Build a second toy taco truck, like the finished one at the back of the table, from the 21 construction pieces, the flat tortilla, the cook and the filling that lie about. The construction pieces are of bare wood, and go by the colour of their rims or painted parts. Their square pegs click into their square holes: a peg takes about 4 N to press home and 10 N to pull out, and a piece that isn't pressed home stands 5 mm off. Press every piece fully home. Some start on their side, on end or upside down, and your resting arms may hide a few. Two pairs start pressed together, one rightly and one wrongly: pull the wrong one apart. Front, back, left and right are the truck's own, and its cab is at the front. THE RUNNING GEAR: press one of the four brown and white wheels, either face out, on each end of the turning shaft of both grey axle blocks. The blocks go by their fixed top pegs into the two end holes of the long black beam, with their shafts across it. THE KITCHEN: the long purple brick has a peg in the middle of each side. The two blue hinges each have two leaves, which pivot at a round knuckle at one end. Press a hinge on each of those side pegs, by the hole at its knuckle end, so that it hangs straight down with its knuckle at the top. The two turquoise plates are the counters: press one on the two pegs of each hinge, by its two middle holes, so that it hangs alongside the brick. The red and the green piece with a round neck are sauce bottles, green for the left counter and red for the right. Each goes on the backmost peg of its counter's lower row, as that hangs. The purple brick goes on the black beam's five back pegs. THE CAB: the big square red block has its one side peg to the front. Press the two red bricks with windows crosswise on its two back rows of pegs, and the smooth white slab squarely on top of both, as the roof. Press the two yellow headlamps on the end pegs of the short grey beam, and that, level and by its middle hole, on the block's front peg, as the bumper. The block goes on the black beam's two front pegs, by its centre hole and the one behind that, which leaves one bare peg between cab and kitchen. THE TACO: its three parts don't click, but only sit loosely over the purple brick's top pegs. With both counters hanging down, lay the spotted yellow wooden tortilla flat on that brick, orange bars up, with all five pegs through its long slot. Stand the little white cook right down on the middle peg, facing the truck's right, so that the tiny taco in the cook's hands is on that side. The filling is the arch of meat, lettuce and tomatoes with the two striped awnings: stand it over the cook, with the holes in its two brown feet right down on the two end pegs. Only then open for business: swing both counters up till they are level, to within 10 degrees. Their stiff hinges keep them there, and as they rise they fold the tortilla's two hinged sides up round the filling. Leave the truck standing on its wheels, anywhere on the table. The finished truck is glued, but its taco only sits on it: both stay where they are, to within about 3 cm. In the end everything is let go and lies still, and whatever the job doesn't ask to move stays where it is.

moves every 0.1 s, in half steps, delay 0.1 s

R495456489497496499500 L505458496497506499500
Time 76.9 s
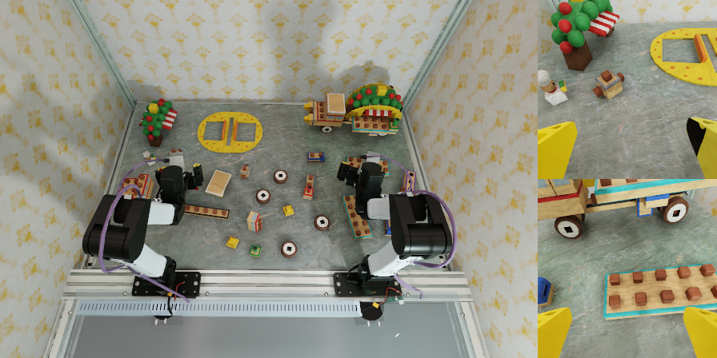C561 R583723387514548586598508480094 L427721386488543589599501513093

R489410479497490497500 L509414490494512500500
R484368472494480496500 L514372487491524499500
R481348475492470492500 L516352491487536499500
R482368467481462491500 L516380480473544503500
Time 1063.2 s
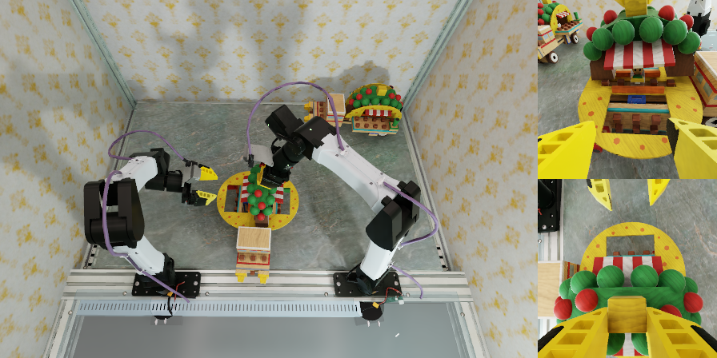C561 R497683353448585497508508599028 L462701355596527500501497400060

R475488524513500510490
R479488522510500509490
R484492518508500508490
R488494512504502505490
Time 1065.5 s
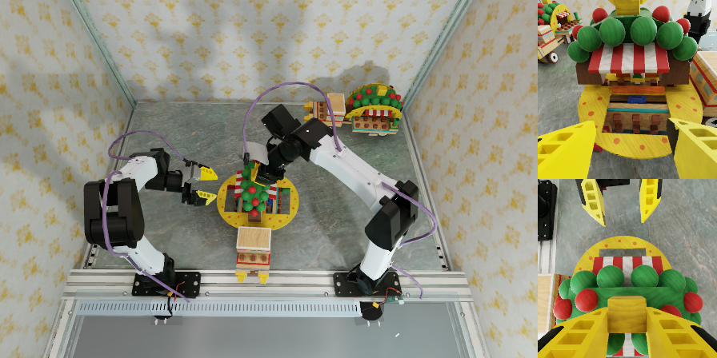C561 R493683355444583502507503600028 L462701355596527500501497400060

R512496482506500504490
R509500485
R509500490
R509500492
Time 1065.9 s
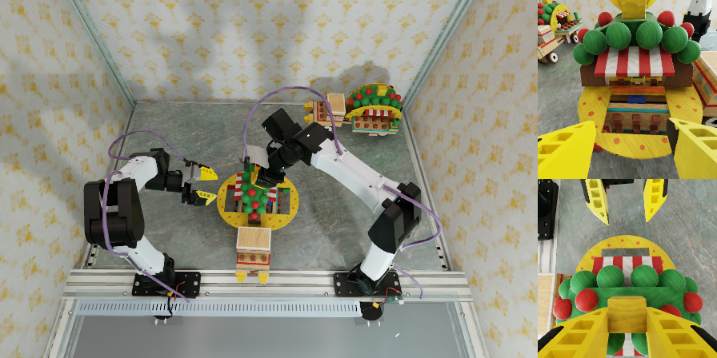C561 R493683354443582502507502600028 L462701355596527500501497400060

R509500492
R509500492
R509500492
R509500492
R509500492
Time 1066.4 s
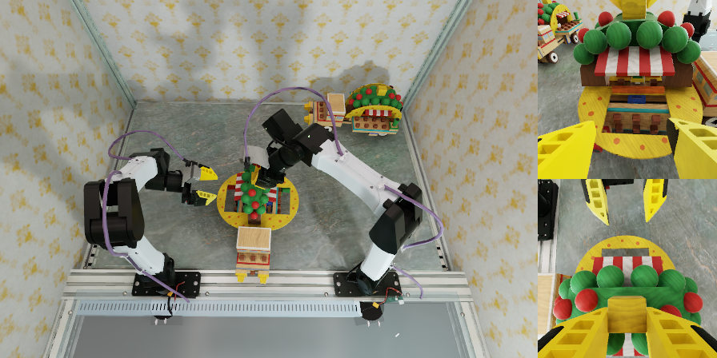C561 R493683353443582503507501600028 L462701355596527500501497400060

R508500492
R507500495
R505502496
R506500498
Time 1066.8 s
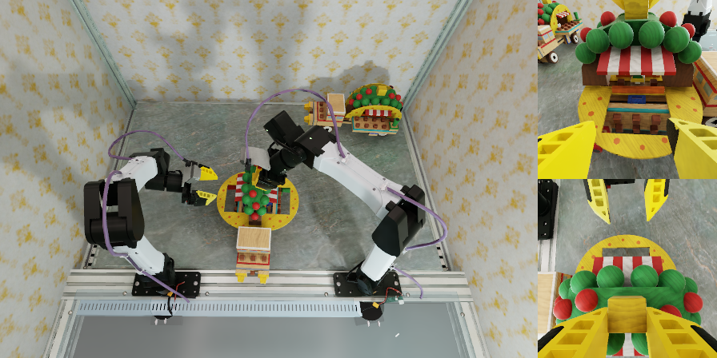C561 R494683353443582504507500600028 L462701355596527500501497400060

R503498497
R503496497
R503496497
R503496497
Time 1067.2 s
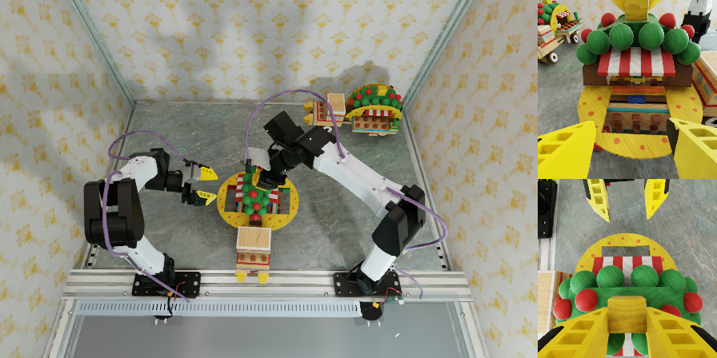C561 R494684353443582504507500600028 L462701355596527500501497400060

hold
hold
hold
hold
hold
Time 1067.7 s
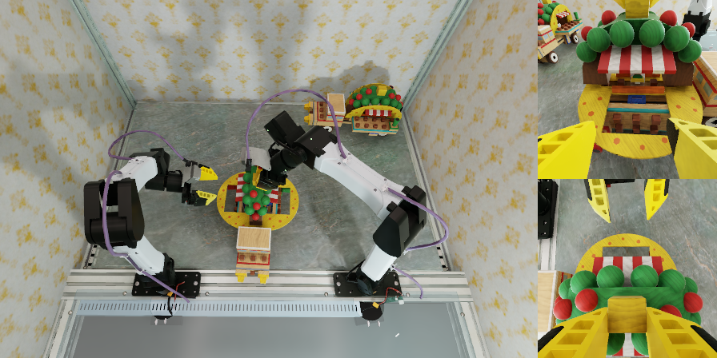C561 R494683352443582504507500600028 L462701355596527500501497400060

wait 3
R496506502497500499490
R497512503
R495518504494500496490
R493520505494500496490
R493520505494500496490
R494520507
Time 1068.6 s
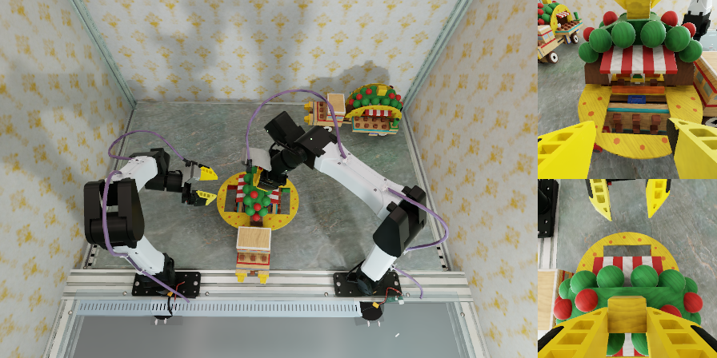C561 R494683352443582503507501600028 L462701355596527500501497400060

R492524508494500496490
R491530508493500494490
R491530508493500494490
R491530508493500494490
R491528508494500496490
R492526508494500496490
R492520508
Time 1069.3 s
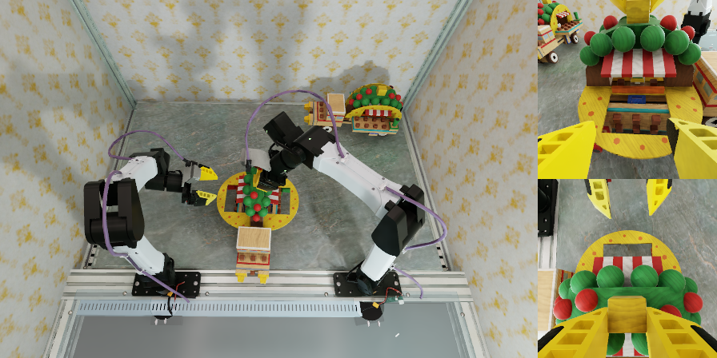C561 R494685352444583502507502600028 L462701355596527500501497400060

R496516506
R499510503
R499512503
R501510502
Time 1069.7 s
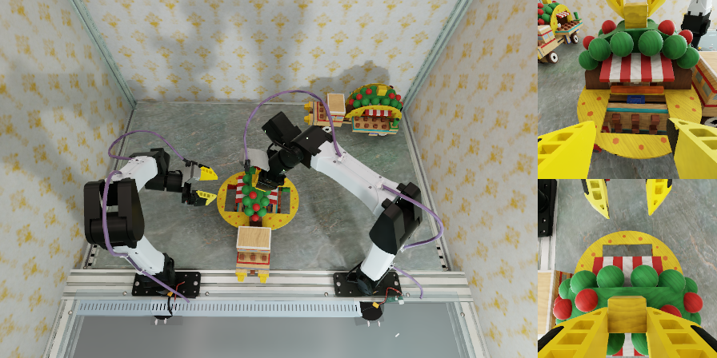C561 R493686353444583502507502600028 L462701355596527500501497400060

R500510500
R500510500
R499510498
R499510498
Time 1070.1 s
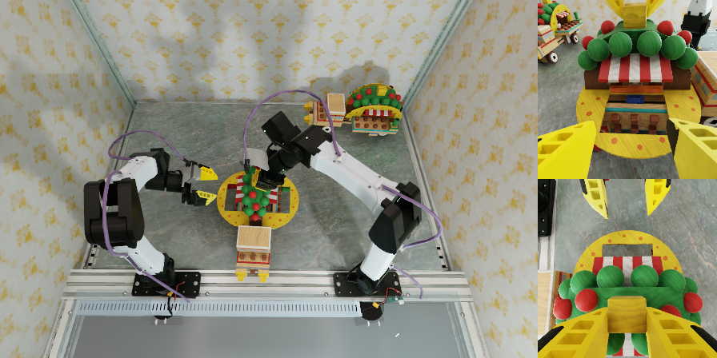C561 R493686353445583502507502600028 L462701355596527500501497400060

R500510496
R500508496
R500508496
R500508496
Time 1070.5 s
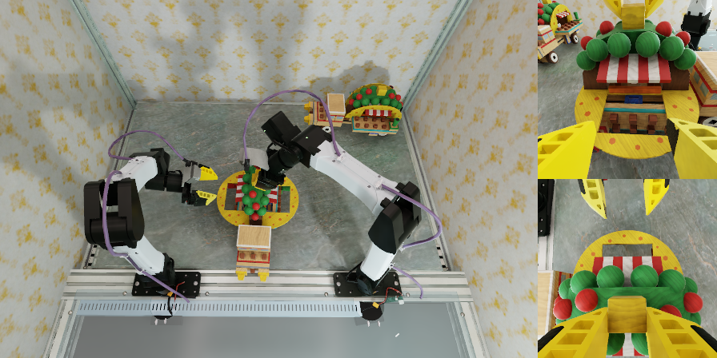C561 R493686354445583503507501600028 L462701355596527500501497400060

R501504497497500499490
R500500500500500500490
R500500500500500500525
R500502500500500500525
R501500502500500500522
R508492503506502498500
R509492505507504497500
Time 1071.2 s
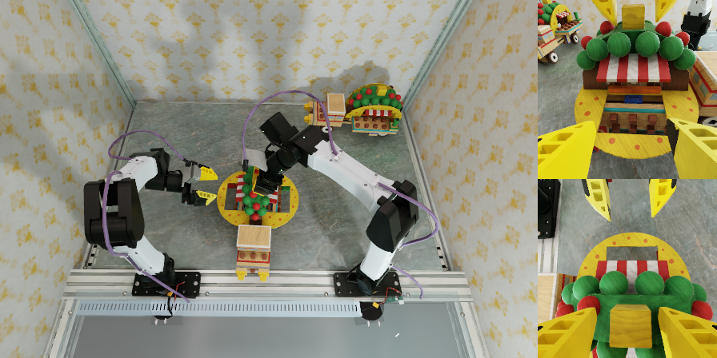C561 R492687353444583499505505600052 L462701355596527500501497400060

R511492506507504497500
R512492508507504497500
R512492508507504497500
R509492505507504497500
R509492505507504497500
R508492503506502498500
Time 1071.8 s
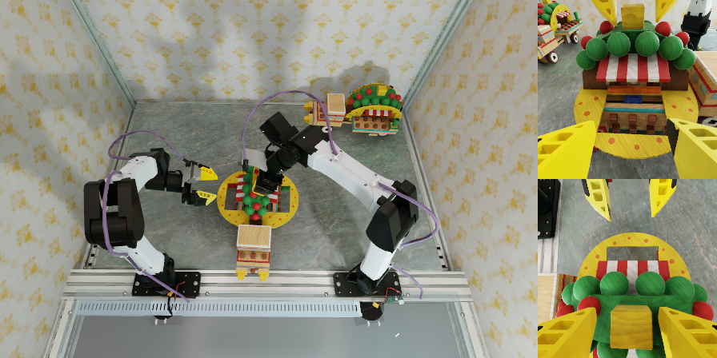C561 R492687353444583499506505600052 L462701355596527500501497400060

R508490503
R504490500
R501490493
R500490494
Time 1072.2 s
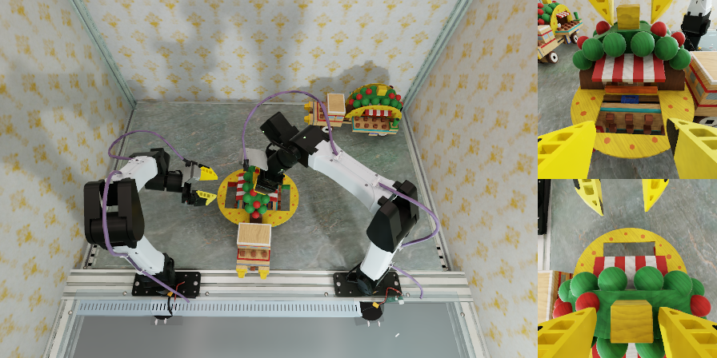C561 R493688354446584503507502600052 L462701355596527500501497400060

R500490494
R500494494
R498496494
R497496497
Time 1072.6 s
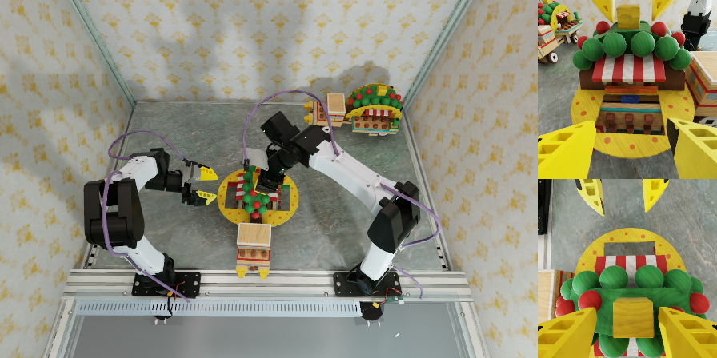C561 R493687354446584503507501600052 L462701355596527500501497400060

R497496497
R497496497
R497496497
R497496499
R497496499
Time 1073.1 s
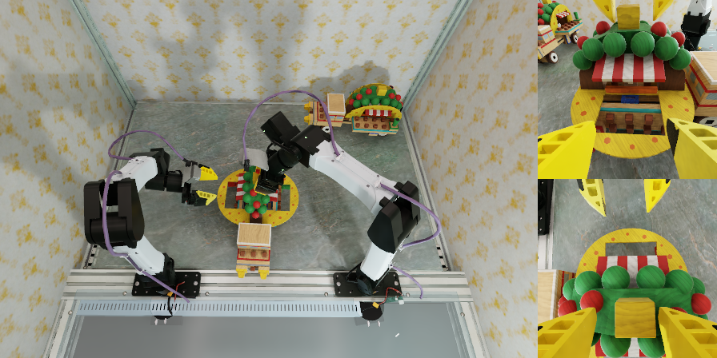C561 R493687354445584502507502600052 L462701355596527500501497400060

hold
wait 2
R503492501
R509484501
R513476501
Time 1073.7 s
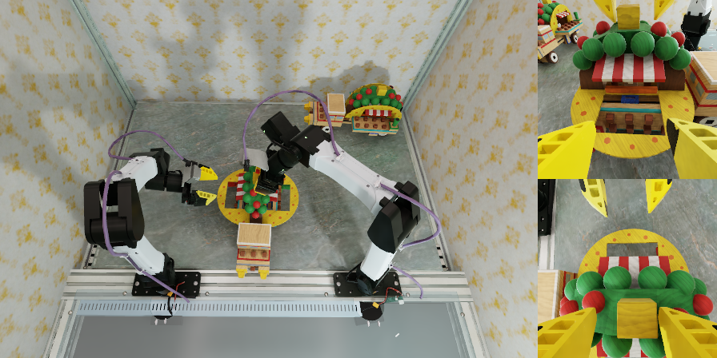C561 R493687353445584501507503600052 L462701355596527500501497400060

R518468501
R523466503
R528466504
R527472502
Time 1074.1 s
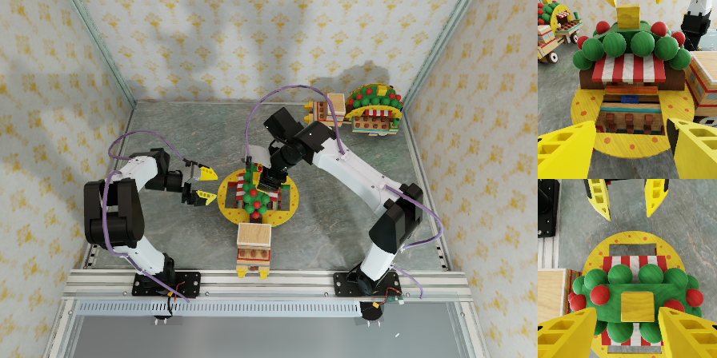C561 R495682353444583502507503600052 L462701355596527500501497400060

R524478501
R520482500
R518484501
R523486503
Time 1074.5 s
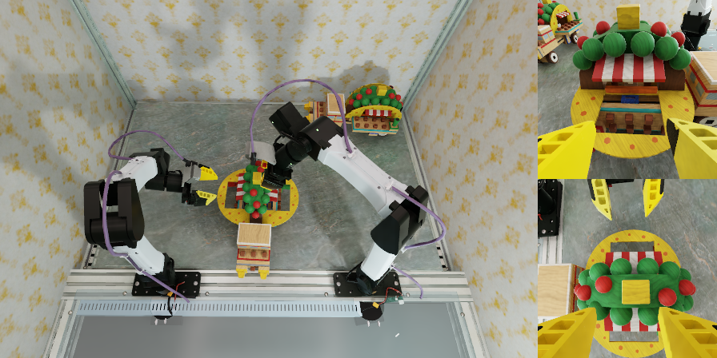C561 R498678353444583502507503600052 L462701355596527500501497400060

R530490505501500502500
R535490507502500504500
R537492506502498506500
R536502502
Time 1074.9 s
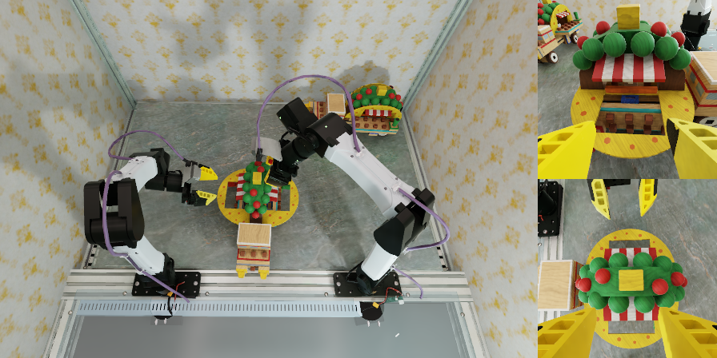C561 R501674354443582504508501600052 L462701355596527500501497400060

R535514500496496502500
R533518501496498502495
R535518500496498502495
R542514502498498505500
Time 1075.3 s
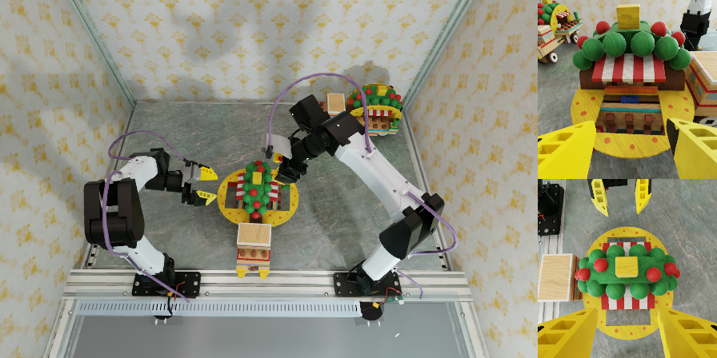C561 R507673354440580504508501600049 L462701355596527500501497400060

R548512506499496509500
R554518510498496510500
R554522514498494512500
R552530515498494512500
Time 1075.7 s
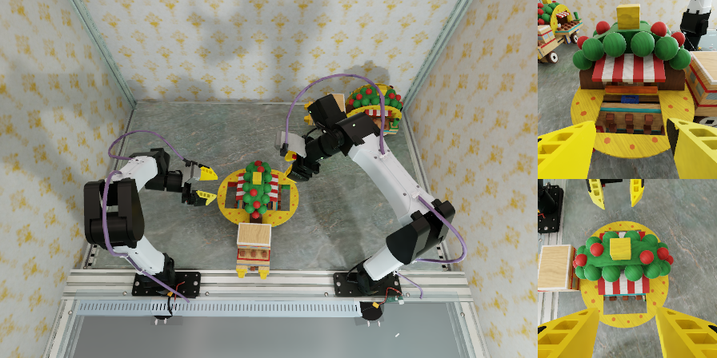C561 R515673356437577505510501600047 L462701355596527500501497400060

R552536515498492512500
R550538516499492513500 L479500513500496500486
R548540517502492514500 L461500525501490502486
R546542517502492514500 L447500538500488504492
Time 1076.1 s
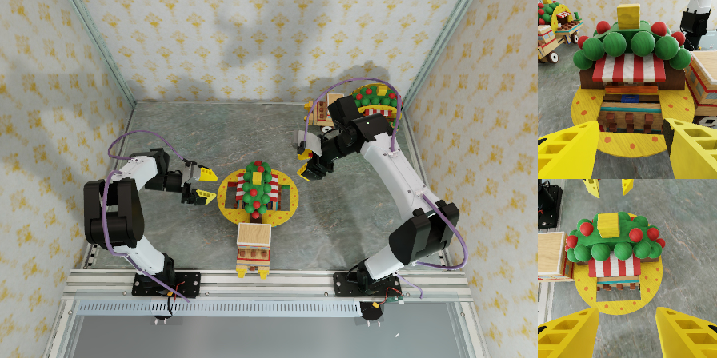C561 R524677359433574505510503599047 L461701356596527501502497400050

R543542519504492516500 L445500539500488506500
R537542521505492517500 L451502534499492507500
R534548523505492517500 L454506530498492510500
R529552522504492520500 L458508529498492510500
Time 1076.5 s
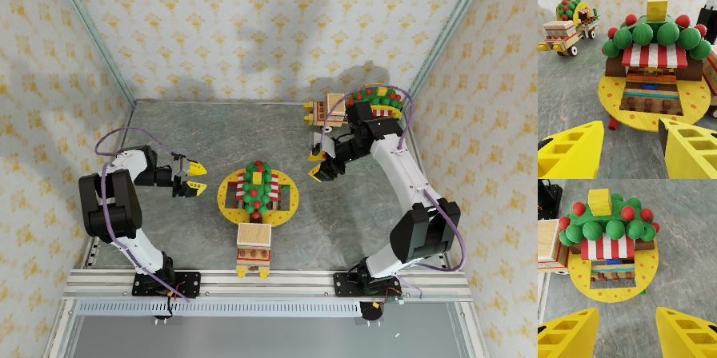C561 R533681361428569505510504599047 L452701363595528509510498401046

R525556524504492520500 L462510529498492510500
R522566526500494522500 L466520532496492510500
R519570525501494523500 L468530537494492511500
R518574523500494526500 L470546541495492513500
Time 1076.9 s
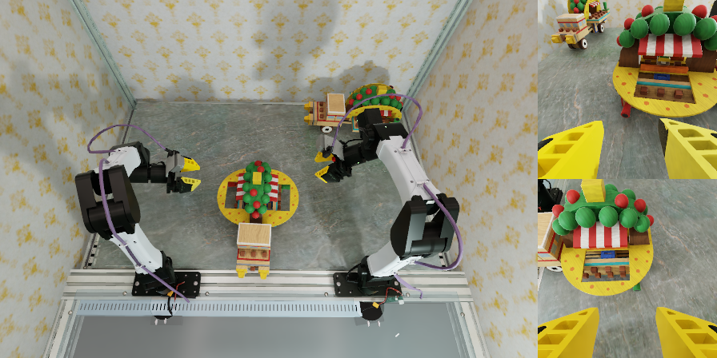C561 R538687364422563505509502600047 L447702367594531513515498401046

R518574523503496527500 L471558545498492516500
R517578519503496527500 L477562538500494515500
R513578516503496527500 L482564529502496514500
R510578513502496525500 L489566520501500513500
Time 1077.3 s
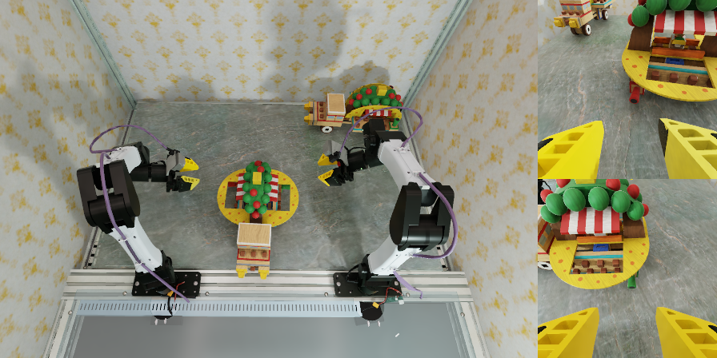C561 R541696366416554506508502600047 L445709371592536515517496402046

R507578510503496523500 L496572510500504511500
R502578506501498519500 L506578504500510511500
R499578503502498514500 L515578500499516509500
R494578502500500511500 L527562497503520507500
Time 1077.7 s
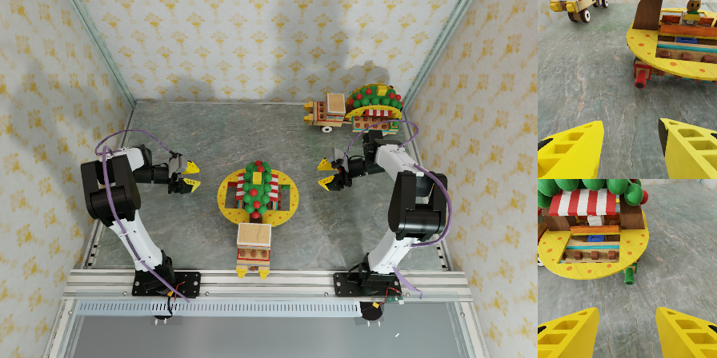C561 R542706368412547505507502600047 L444718373591539513517494402046

R493580503499500509500 L536546498505522507500
R490582502498500510500 L540526503509522507500
R485584500497500508500 L537518506511520506500
R478570499494500507500 L536514509511518506500
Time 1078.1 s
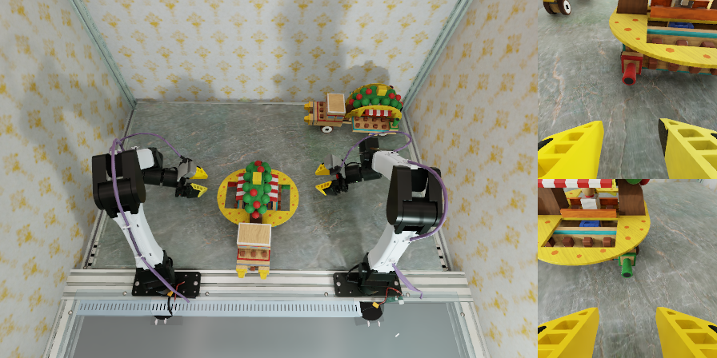C561 R542715368411544506506499600047 L450724371592539504507492401046

R473554498493500505500 L535514507509518505500
R469542498493500505500 L534514508509516505500
R469540494492500506500 L534512508508514503500
R466540491489502505500 L531512506506512504500
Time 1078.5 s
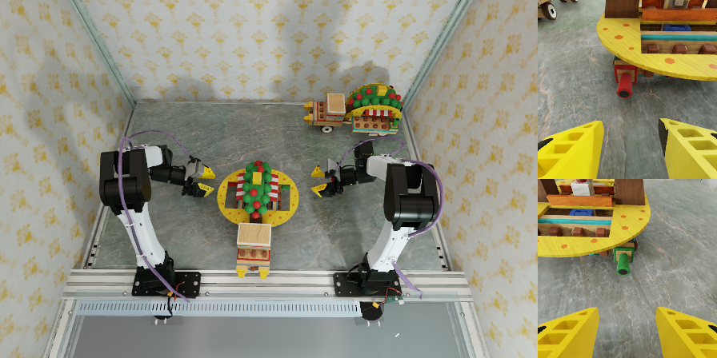C561 R539720370410544507506497600047 L456724371592540497499494400046

R462536492489500505500 L529510507506510504500
R470532491489500505500 L519510509506506504500
R474528494491502504500 L511510511504504505500
R477530492488502503500 L503508512
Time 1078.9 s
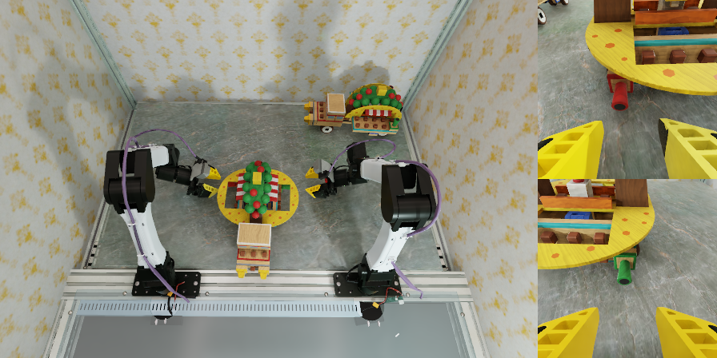C561 R534721370410543507506497600047 L460725370591540493495496400046

R474530489488500503500 L502508510
R478528490490500502500 L502508510
R480530489489500500500 L502508510
R482530488489502500500 L501508508
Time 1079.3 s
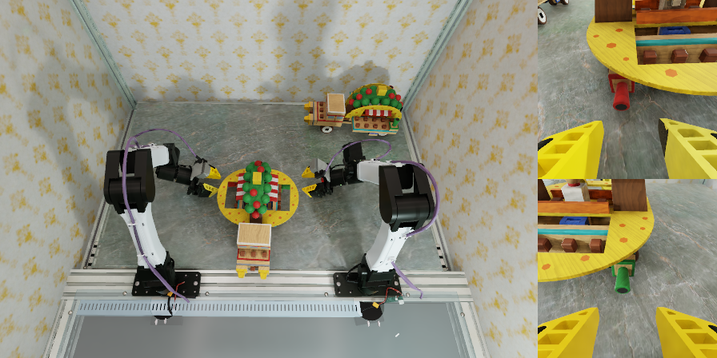C561 R531721370409542507507498600047 L460725371591541494495496400046

R480530489491500499500 L502508506
R484530487491500499500 L501506502
R489530489491502499500
R493530490490502498500
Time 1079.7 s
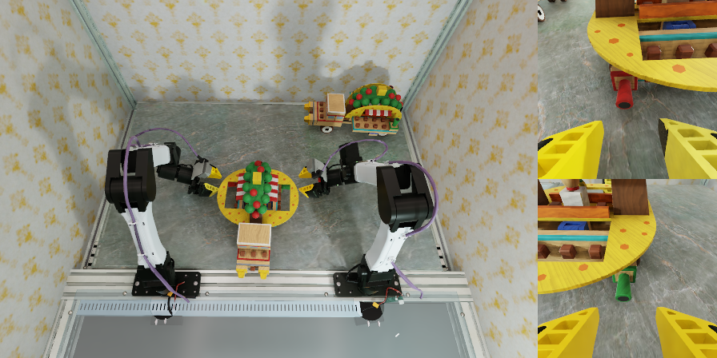C561 R529721370409541506506499600047 L460726372590542493494497400046

R497530488490502498500
R497530488492500497500
R497530488495500498500
R497530488495500498500
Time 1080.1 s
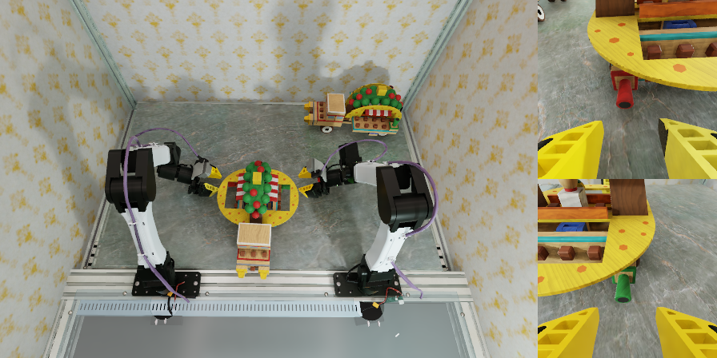C561 R528721370409541507507500600047 L460726372590542493494497400046

R498528490492500497500
R500522494495500498500
R501514497
R499506498
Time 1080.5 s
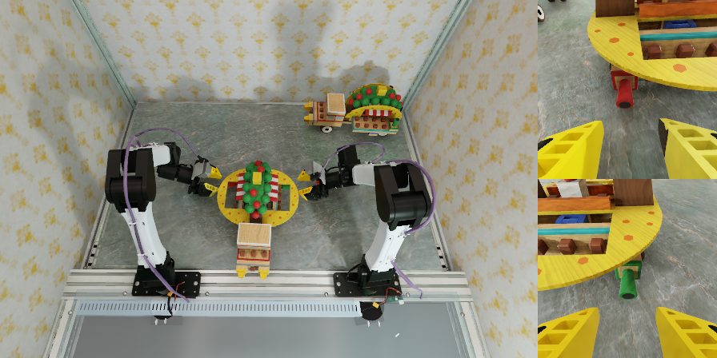C561 R528724369409542506507502600047 L460726372590542493494497400046

hold
hold
hold
hold
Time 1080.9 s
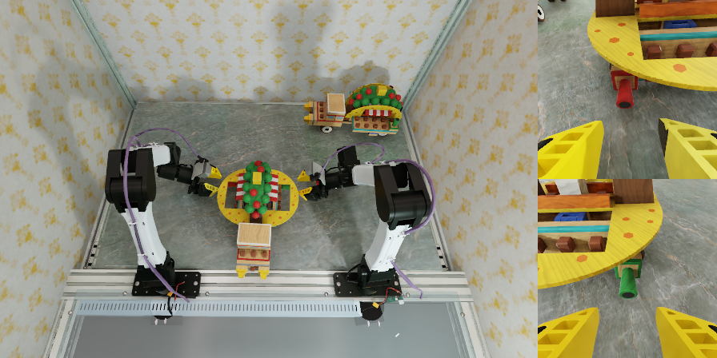C561 R528725369409542506507502600047 L460726372590542493494497400046

R486508502499500507500 L519506503501500491500
R475514502502500514500 L535510505500502485500
R467514503501498519500 L544512505499502481500
R471502508504498520500 L539506505499500481500
R471488514510498518500 L532500504500498485500
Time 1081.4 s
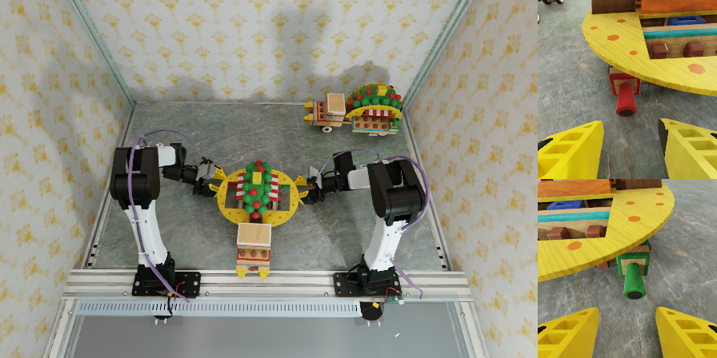C561 R525730368408539505507505600047 L464729372591539491491497400046

R473482514510498513500 L525498502501496487500
R473484509507498510500 L524500496498496490500
R476488506504498509500 L523500492496498491500
R483492505503498507500 L519496494499498492500
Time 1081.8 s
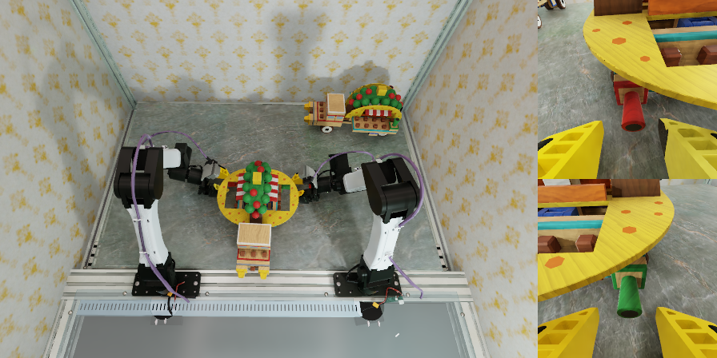C561 R521730369407535506507502600047 L468730373593537492492497400046

R483494505502500506500 L519496494499498492500
R483496505 L518496492499498492500
R486494504 L517492493499498492500
R493494505 L511488495501498493500
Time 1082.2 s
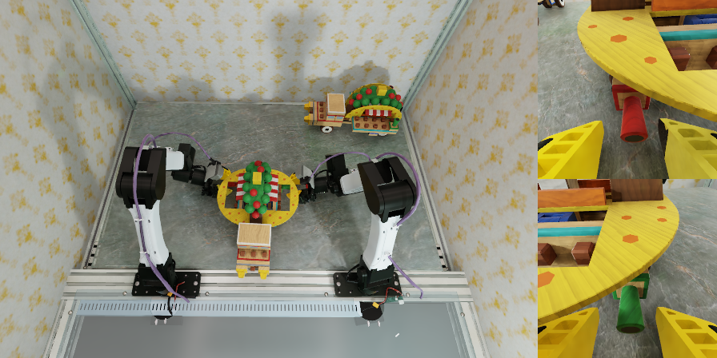C561 R518730369406534505507503600047 L470731373593537491492497400046

R499494507 L507486495501498493500
R499496507 L504486494501498493500
R500496506 L503484492501500493500
R500496504 L503484492501500493500
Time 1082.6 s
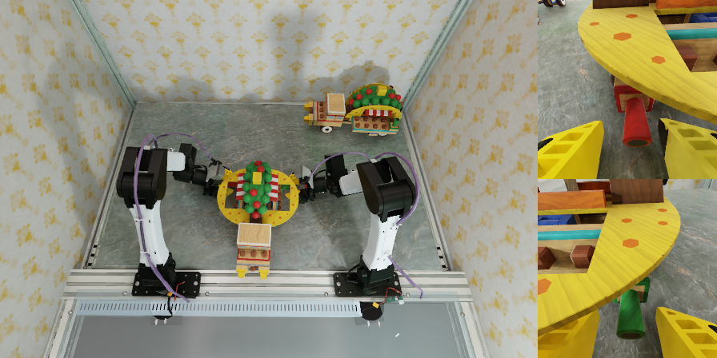C561 R518730369406533506507503600047 L471732373593536492493496400046

R500496504 L502482495501500493500
R500498504 L503484497504500494500
L502486499
L501488502
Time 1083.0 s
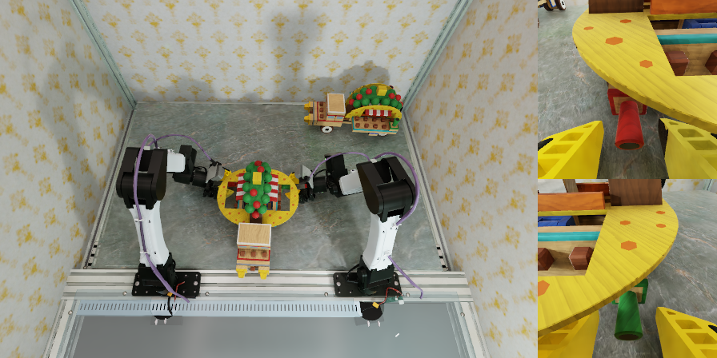C561 R518729369406533506507502600047 L471731372594534492493496400046

L499494503
hold
hold
R501498502500500500495 L498502501501500502495
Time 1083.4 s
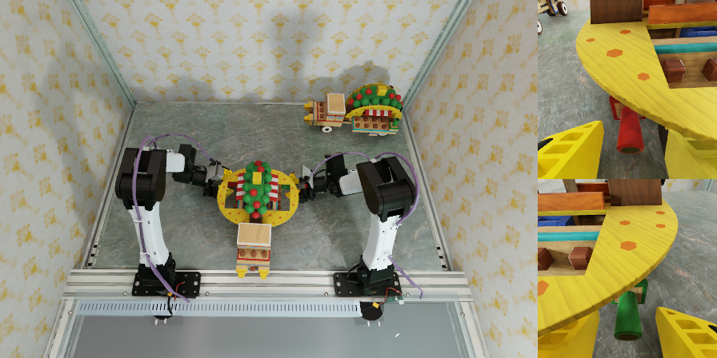C561 R518729369406533506507502600047 L472730372594533492493497400046

R501498502500500500495 L498502501501500502495
R501498502500500500495 L498502501501500502495
R501498502500500500495 L498502501501500502495
R501498502500500500495 L500502500501500502495
